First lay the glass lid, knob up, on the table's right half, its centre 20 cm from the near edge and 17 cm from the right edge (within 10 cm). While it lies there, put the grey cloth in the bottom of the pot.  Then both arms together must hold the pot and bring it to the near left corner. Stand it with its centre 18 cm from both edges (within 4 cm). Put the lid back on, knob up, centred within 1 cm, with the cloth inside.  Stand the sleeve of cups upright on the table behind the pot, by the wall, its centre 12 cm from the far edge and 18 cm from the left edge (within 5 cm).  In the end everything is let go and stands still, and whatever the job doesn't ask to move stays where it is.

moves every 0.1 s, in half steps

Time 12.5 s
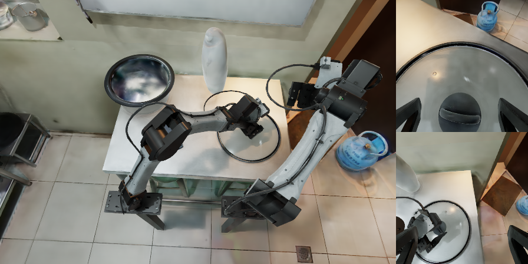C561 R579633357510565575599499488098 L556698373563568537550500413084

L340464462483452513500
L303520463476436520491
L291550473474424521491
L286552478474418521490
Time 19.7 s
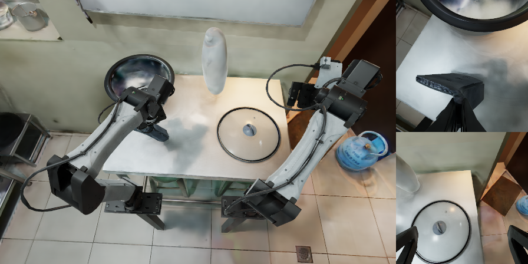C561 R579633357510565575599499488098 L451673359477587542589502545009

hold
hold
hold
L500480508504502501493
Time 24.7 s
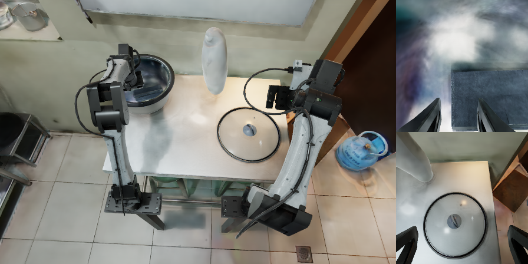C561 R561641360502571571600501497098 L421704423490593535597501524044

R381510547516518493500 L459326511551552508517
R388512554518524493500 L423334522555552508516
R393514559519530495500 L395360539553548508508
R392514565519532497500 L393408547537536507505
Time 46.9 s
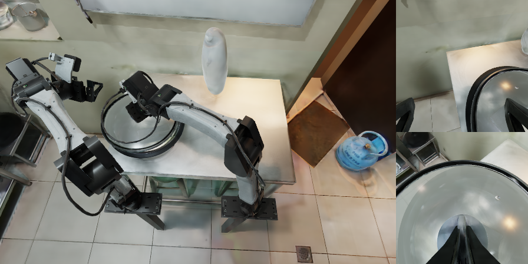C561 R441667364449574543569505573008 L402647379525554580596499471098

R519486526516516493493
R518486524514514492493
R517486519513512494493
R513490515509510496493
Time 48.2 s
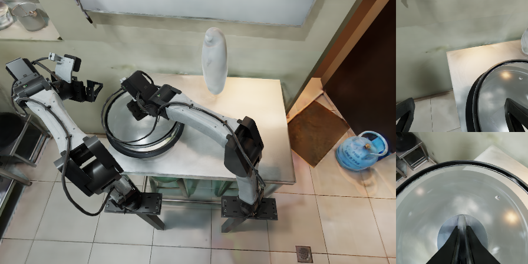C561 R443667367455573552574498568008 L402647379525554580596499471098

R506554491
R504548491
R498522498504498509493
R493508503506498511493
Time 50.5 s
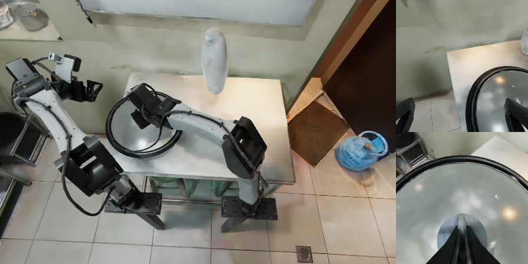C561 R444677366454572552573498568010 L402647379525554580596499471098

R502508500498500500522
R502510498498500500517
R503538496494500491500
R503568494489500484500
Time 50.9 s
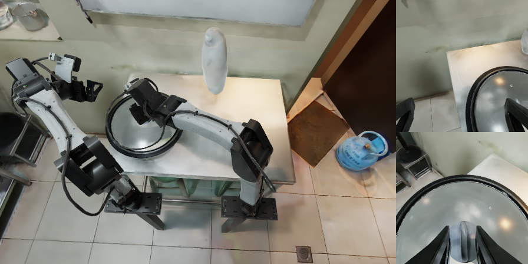C561 R443667367448564556573500568029 L402647379525554580596499471098

R505582495485500481500
R507580497485500481500
R510560492485500481508
R513534486487500481508
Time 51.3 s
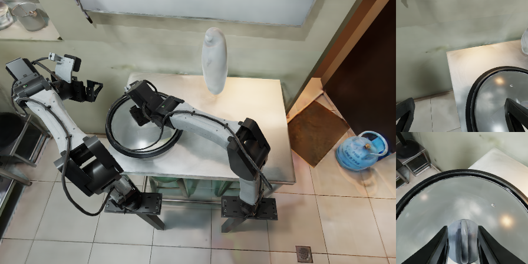C561 R444672367451568554573499568034 L402647379525554580596499471098

R530474479492500488519
R541420477497502495515
R581406479502506500516
R620404478507508505508
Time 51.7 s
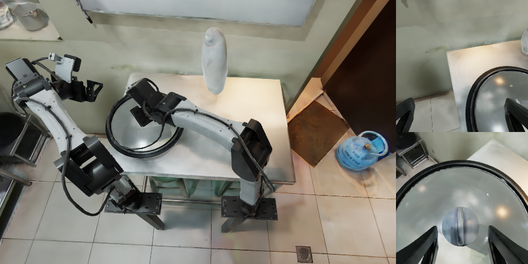C561 R449667364454571553574498568057 L402647379525554580596499471098

R657422479511510508510
R676452486509512506506
R669474489509510504508
R659480489509508504506
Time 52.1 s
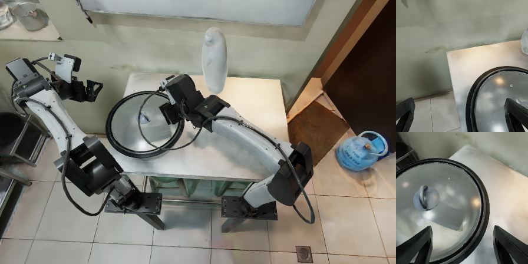C561 R477659362456566560579498561068 L402647379525554580596499471098

R653478488511506506508
R651474486513506508506
R648474483513504508508
R644478480511502508506
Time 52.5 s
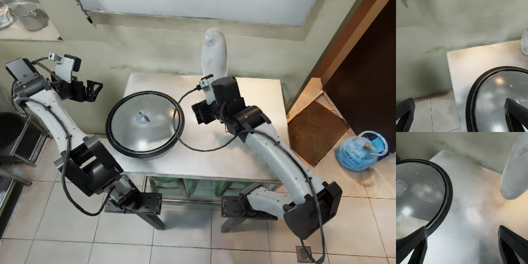C561 R504654363459559569585497552078 L402647379525554580596499471098

R643484476509498506509
R638490471507496505506
R632494468505492505508
R622496466505488507506
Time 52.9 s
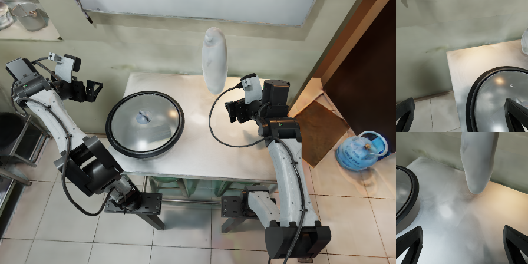C561 R534651363467554577591497541089 L402647379525554580596499471098

R608496466506484509508
R596488467508482510505
R562482473508478510505
R536476480511478508500
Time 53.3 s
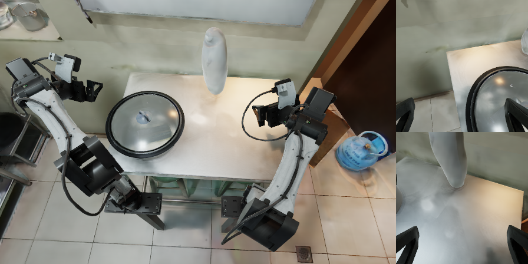C561 R556652360468552580593498538097 L402647379525554580596499471098

R501478482509478508500 L521498506502500498500
R481478482507482507500 L540494514503500496500
R476476485505486505500 L581486525505498493500
R480480488503490507500 L620480535508498491500
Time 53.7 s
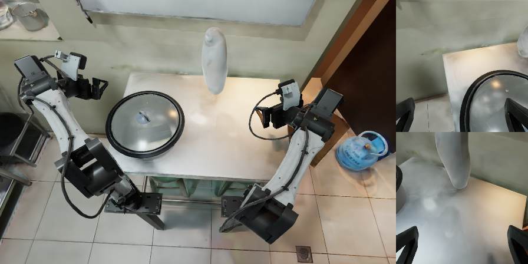C561 R556651360463550579590498544097 L409647382528553580595497469098

R483484491501492506500 L643470539512496490500
R485484491501494506500 L642462545516490489500
R489488494501496506500 L635464552517484487500
R495494495 L629464559515480487500
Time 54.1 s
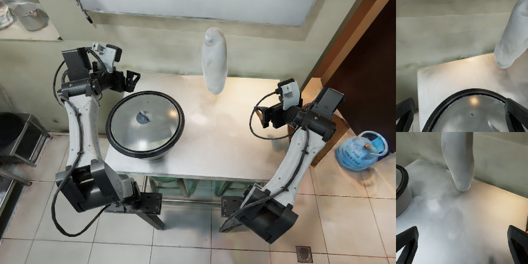C561 R555650359460548578589499546097 L437643389535549580593494463098

R499498496 L625464562515478485500
R500500498 L620460563517476485500
L620464567517476485500
L618464573517474485500
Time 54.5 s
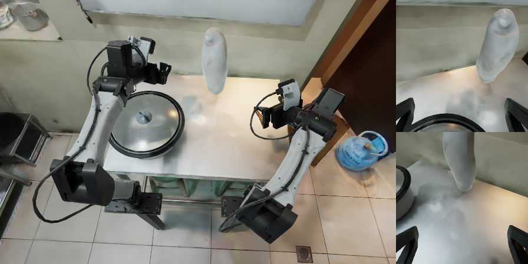C561 R554649358459548578588500547097 L463642396538545581592490462098

L620450574521476484500
L623430572528476483500
L623424572528476481500
L624428574528478479500
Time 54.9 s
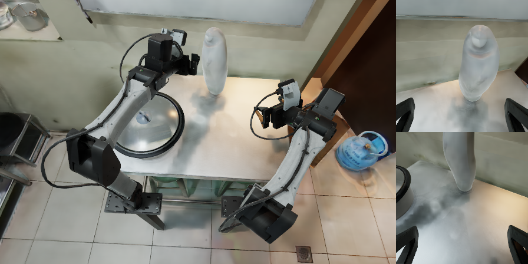C561 R554649358459548578588500547097 L488639405538539584592488464098

L604450583524480482500
L586472592521480484500
L551486585517482487500
L531492575514484488500
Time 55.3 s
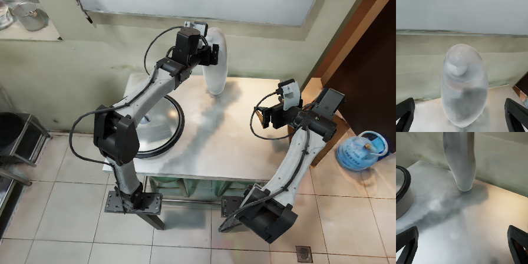C561 R554649358459548578588500547097 L503641418535534587594487467098

L512480543514488490500
L503464525514490490500
L498458512514492490500
L498460510514492492500
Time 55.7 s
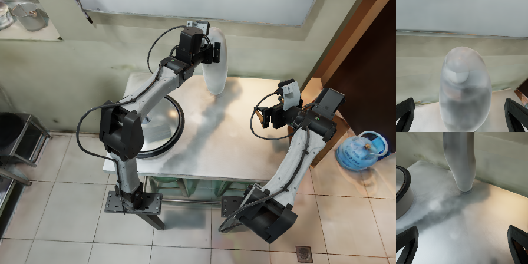C561 R554649358459548578588500547097 L504641422535533588594486468098

L498466510512492492500
L499468508511492494500
L499472508509494494500
L501482504507496497500
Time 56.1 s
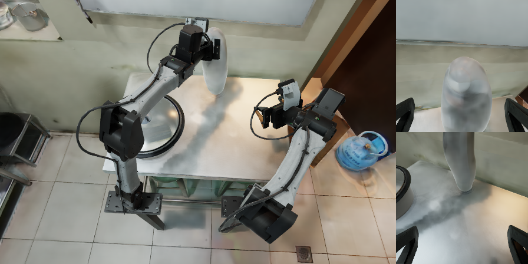C561 R554649358459548578588500547097 L503638423532528590594485471098

L504494501
L504502499
L504504499
L502506500
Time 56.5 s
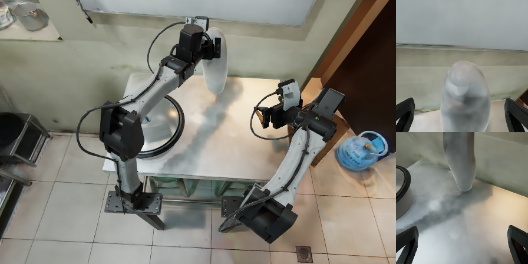C561 R554649358459548578588500547097 L503637423532527591595485471098

L502506500
L502506500
L500504500
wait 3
L512508514
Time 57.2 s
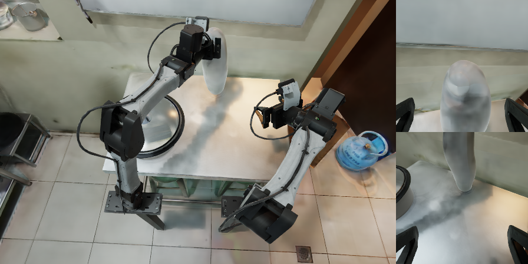C561 R554649358459548578588500547097 L504637423532527591595485471098

L521514530
L532528549
L538540558
L533548553
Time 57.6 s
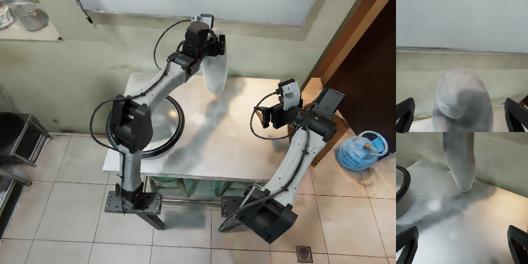C561 R554649358459547578588500547097 L509640431532527591595485471098

L526548544
L518538532
L517524528
L511506518
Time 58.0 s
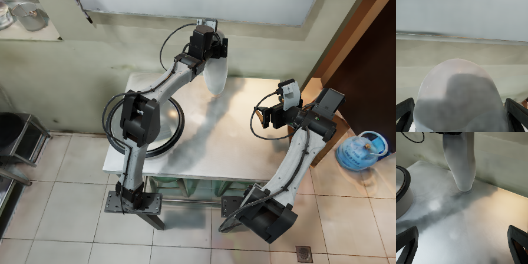C561 R554649358459548578588500547097 L512648437531530590595486472098

L506496509
L503490505
L501490504
L502492502
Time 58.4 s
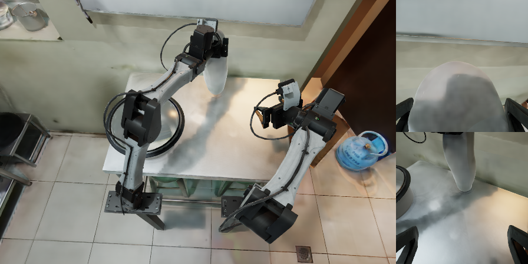C561 R554649358459548578588500547097 L512648437532529590595486471098

L502496502
hold
hold
hold
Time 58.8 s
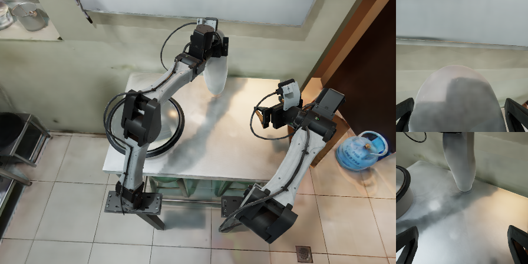C561 R554649358459548578588500547097 L512647438532527591595485471098

L500504500
L500506500
L500506500
L500506500
L500506500
L500506500
L500506500
L500506500
L500506500
L500506500
L500504500
L500504500
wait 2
L498502500498502500460
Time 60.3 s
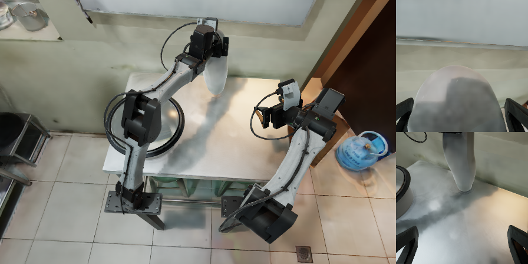C561 R554649358459548578588500547097 L512647438532527591595485471092

L498502500498502500460
L498502500498500500460
L502502498498502500460
L502502498500502500460
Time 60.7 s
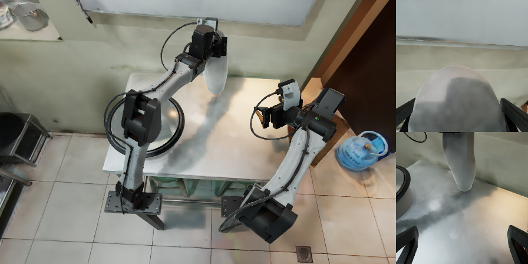C561 R554649358459548578589500547097 L512647438532527591595485471087

L500484500
L502464498
L502446498
L501428496
L497432495
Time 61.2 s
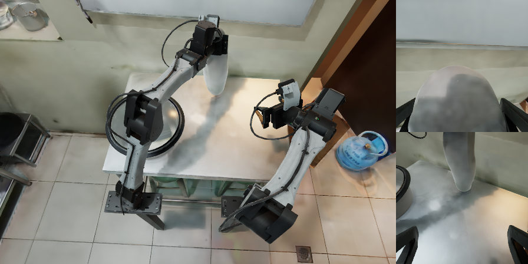C561 R554649358459548578589500547097 L513645438532531590595486471086

L495438493507500497490
L495452495507500495490
L495458495507498495490
L496452497509498496490
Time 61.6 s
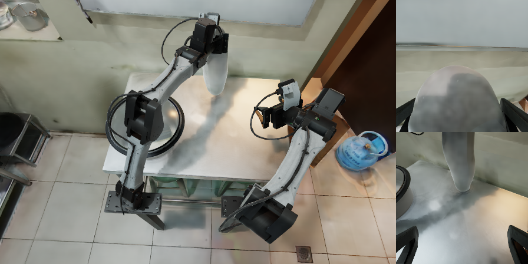C561 R554649358459548578589500547097 L513645438532533589595486471086

L496448497509498494490
L496450499509498494490
L496462499509498496490
L498480498
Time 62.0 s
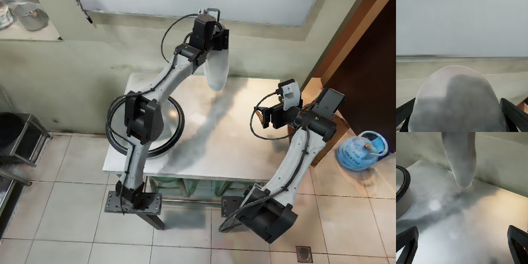C561 R554649358459548578589500547097 L513640438533529590594485470086

L498486498
L496488499
L496488499
L496488499
L498488500
L496488499
L498490500
L498490500
L498490500
L496492499
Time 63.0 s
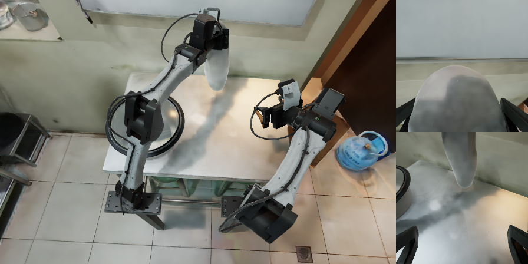C561 R554649358459548578589500547097 L513639438533528590594485470086

L496494497
L496496497
L498496498
L496498497
L498498498
hold
L498498498
L478498498500498500490
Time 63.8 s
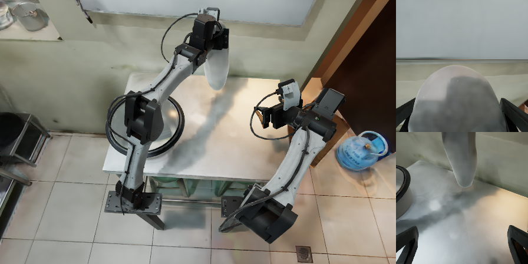C561 R554649358459548578589500547097 L513639438532528590594485471086

L458498496500494500490
L421496495500488500490
L384490500502480498490
L357486503505474497490
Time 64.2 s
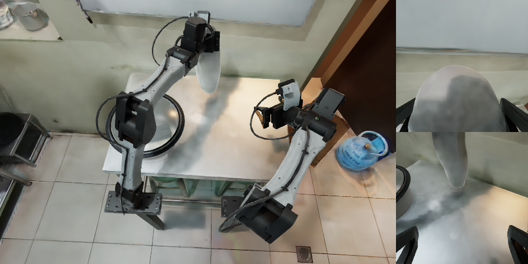C561 R554649358459548578589500547097 L501641436526531591596486477086

L346486506505472497490
L351488504505472497490
L357494503505472497490
L359500502502472498490
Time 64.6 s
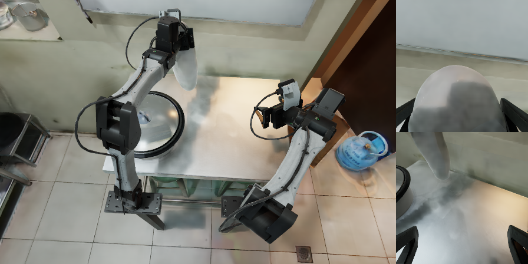C561 R554649358459548578589500547097 L475639436511529595599486493086

L359504504502474498490
L359504504502474498490
L361504502502474498490
L394518502500482498490
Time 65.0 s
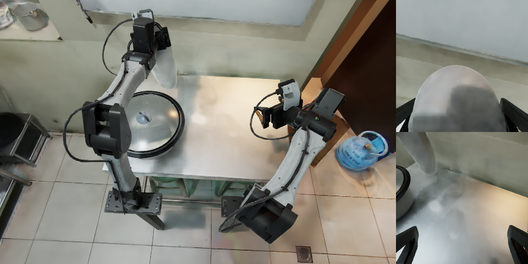C561 R554649358459548578589500547097 L450640436495528596599486509086

L424532502500488498490
L467544504
L493548507
L509530508
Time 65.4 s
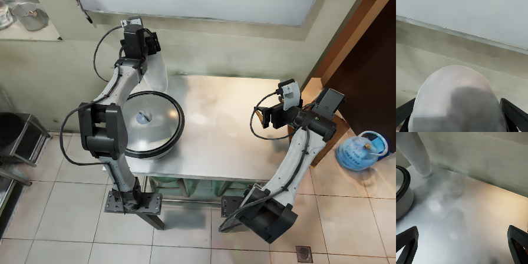C561 R554649358459548578589500547097 L442646435489529595598486515086

L509510508
L509502508
L509504506
L509508506
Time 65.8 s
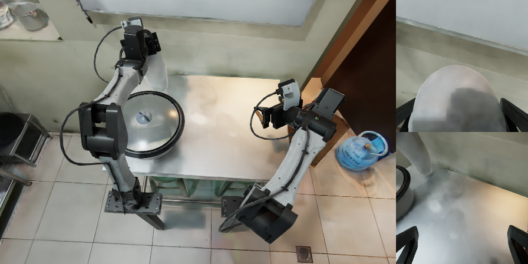C561 R554649358459548578589500547097 L442646435489527596598485515086

L509510506
L509510506
L507510505
L505510505
L505512505
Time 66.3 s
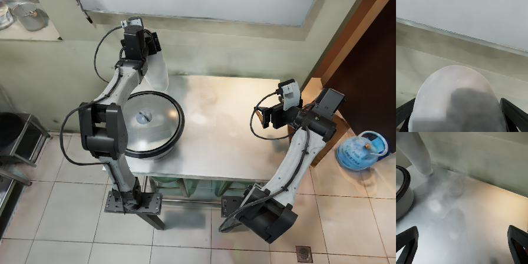C561 R554649358459548578589500547097 L442646436490527596598485514086

L503510505
L501510504
L501510504
L501510504
L499510504
L499510504
L500510502
L499508504
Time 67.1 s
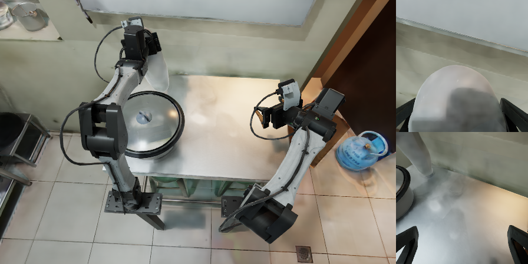C561 R554649358459548578589500547097 L442646436491527596598485513086

L500508502
L500506502
hold
hold
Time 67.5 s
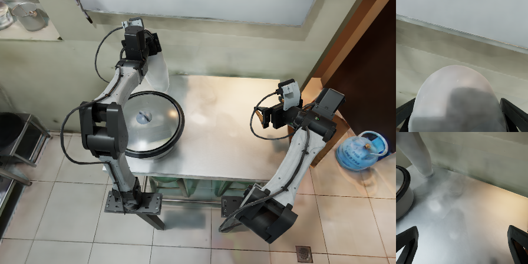C561 R554649358459548578589500547097 L442647436491528596598485513086

hold
L500504500
L500506500
L500506500500500500514
L500508500500500500513
L500508500500500502512
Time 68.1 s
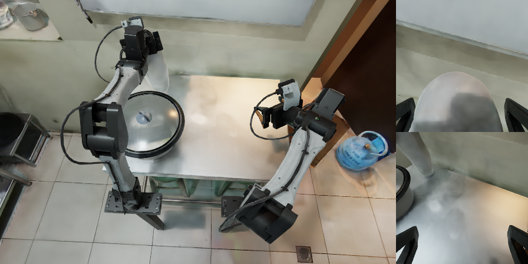C561 R554649358459548578589500547097 L442645437491524597598484513097

L499518496
L499526494489500502500
L499532494487500502500
L498518489487500502500
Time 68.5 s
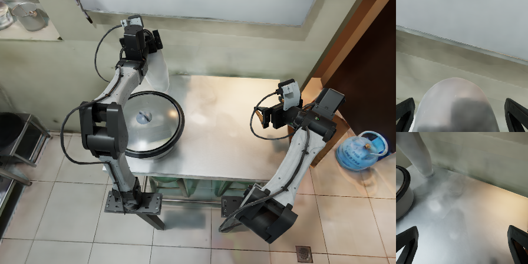C561 R554649358459548578589500547097 L443644437491523597598483513098

L494502487487500502500
L494482480489500502500
L493456474491500502500
L496430444
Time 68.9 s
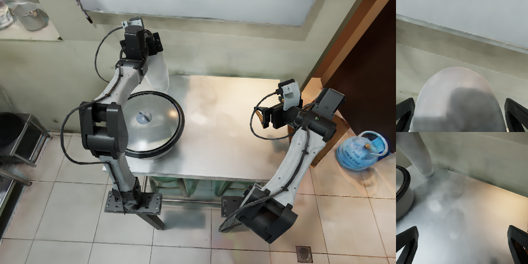C561 R554649358459548578589500547097 L442646436491529595598485514098

L498410414
L501406386
L500416372
L505452389
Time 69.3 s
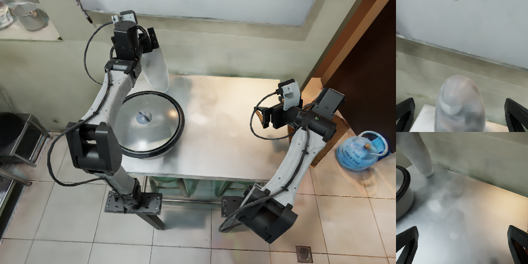C561 R554649358459548578589500547097 L442630421492523597598483512098

L506484414491500502500
L502510447487498502500
L498522469487496502500
L495520481489496502500
